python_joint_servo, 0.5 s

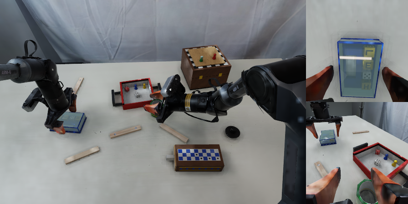R joints 16 121 -55 -62 -55 28, 396 -30 85, 40 85 -35, 90 -43 0, 51. L joints 3 119 -76 0 54 -86, 373 272 30, -1 2 -100, 99 -14 -1, 91. Camera -75 -37 592, 68 0 -73, -3 -100 -3
right.servo_j([0.272, 2.120, -0.958, -1.081, -0.959, 0.480])
right.gripper.move(0.051)
left.servo_j([0.060, 2.072, -1.323, -0.008, 0.949, -1.506])
left.gripper.move(0.091)

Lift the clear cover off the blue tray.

right.gripper.move(0.052)
left.servo_j([0.071, 2.069, -1.309, -0.020, 0.933, -1.490])
left.gripper.move(0.090)
